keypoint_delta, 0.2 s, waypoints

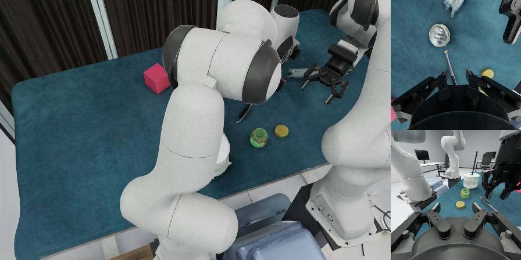R 402 935 755, -64 35 -68, -73 1 69, 85. L 244 950 806, -1 100 2, 68 2 -73, 47. Camera 1055, 0 84 55, 100 0 0

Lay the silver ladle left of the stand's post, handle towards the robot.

R500500500503500497497500503 L498505527510498495492502490
